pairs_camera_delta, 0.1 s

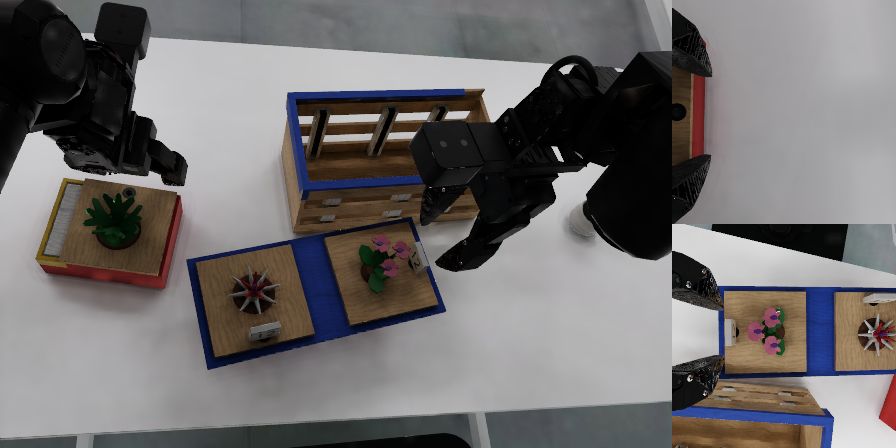R 115 20 675, -37 46 81, -27 -88 38, 47. L -262 -61 759, -14 19 97, 98 14 11, 76. Camera 735, 17 -44 -88

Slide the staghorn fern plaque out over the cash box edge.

R: rotation rx=+0.1 ry=+0.0 rz=+0.1 grip=-1 | L: position x=-5 y=+7 z=-4 rotation rx=-0.3 ry=-0.6 rz=+0.5 grip=+1
